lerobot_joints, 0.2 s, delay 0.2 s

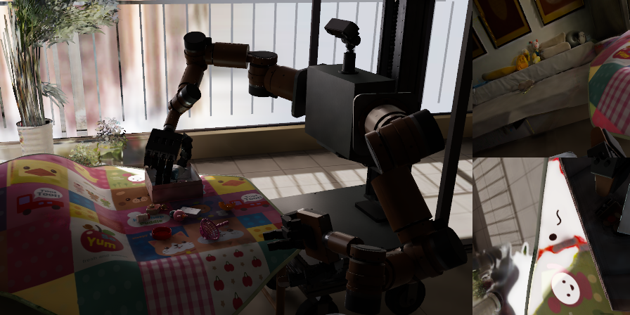R joints -1 36 -18 -90 -42 -2 121, 516 -310 50, -18 -27 -95, -88 -39 27, 71, tips -84 -60 159, -136 -154 127, -104 -166 131, -37 -90 43, -19 -109 34. L joints -68 -59 -157 89 -123 -121 -22, 429 512 100, 91 2 -40, 16 -94 31, 151, tips -95 46 167, -184 208 114, -159 232 111, -37 91 42, -19 109 34. Camera 942 1615 843, -32 -88 -34, -94 34 0
{"right_j1.pos": -0.8, "right_j2.pos": 36.2, "right_j3.pos": -18.4, "right_j4.pos": -90.4, "right_j5.pos": -41.5, "right_j6.pos": -1.8, "right_j7.pos": 121.0, "right_grip.pos": 47, "right_thumb_x.pos": -84.3, "right_thumb_y.pos": -59.7, "right_thumb_z.pos": 158.5, "right_index_x.pos": -135.8, "right_index_y.pos": -153.5, "right_index_z.pos": 126.6, "right_middle_x.pos": -103.6, "right_middle_y.pos": -166.1, "right_middle_z.pos": 131.4, "right_ring_x.pos": -37.1, "right_ring_y.pos": -90.1, "right_ring_z.pos": 42.6, "right_little_x.pos": -18.9, "right_little_y.pos": -108.9, "right_little_z.pos": 34.5, "left_j1.pos": -67.5, "left_j2.pos": -58.8, "left_j3.pos": -157.0, "left_j4.pos": 89.0, "left_j5.pos": -122.5, "left_j6.pos": -121.3, "left_j7.pos": -21.8, "left_grip.pos": 100, "left_thumb_x.pos": -94.6, "left_thumb_y.pos": 46.3, "left_thumb_z.pos": 166.9, "left_index_x.pos": -183.7, "left_index_y.pos": 208.1, "left_index_z.pos": 114.4, "left_middle_x.pos": -159.4, "left_middle_y.pos": 231.5, "left_middle_z.pos": 111.0, "left_ring_x.pos": -37.1, "left_ring_y.pos": 90.6, "left_ring_z.pos": 42.4, "left_little_x.pos": -18.9, "left_little_y.pos": 109.4, "left_little_z.pos": 33.9}

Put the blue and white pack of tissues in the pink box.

{"right_j1.pos": -2.5, "right_j2.pos": 36.1, "right_j3.pos": -16.7, "right_j4.pos": -89.9, "right_j5.pos": -42.0, "right_j6.pos": -2.5, "right_j7.pos": 120.8, "right_grip.pos": 60, "right_thumb_x.pos": -89.5, "right_thumb_y.pos": -60.3, "right_thumb_z.pos": 158.9, "right_index_x.pos": -142.9, "right_index_y.pos": -164.6, "right_index_z.pos": 133.5, "right_middle_x.pos": -112.3, "right_middle_y.pos": -180.7, "right_middle_z.pos": 139.9, "right_ring_x.pos": -37.1, "right_ring_y.pos": -90.3, "right_ring_z.pos": 43.0, "right_little_x.pos": -19.1, "right_little_y.pos": -109.1, "right_little_z.pos": 34.6, "left_j1.pos": -67.5, "left_j2.pos": -58.8, "left_j3.pos": -157.0, "left_j4.pos": 89.0, "left_j5.pos": -122.5, "left_j6.pos": -121.3, "left_j7.pos": -21.8, "left_grip.pos": 100, "left_thumb_x.pos": -94.3, "left_thumb_y.pos": 46.1, "left_thumb_z.pos": 167.0, "left_index_x.pos": -183.7, "left_index_y.pos": 208.0, "left_index_z.pos": 114.5, "left_middle_x.pos": -159.2, "left_middle_y.pos": 231.3, "left_middle_z.pos": 111.3, "left_ring_x.pos": -37.4, "left_ring_y.pos": 90.8, "left_ring_z.pos": 41.8, "left_little_x.pos": -19.0, "left_little_y.pos": 109.5, "left_little_z.pos": 33.8}
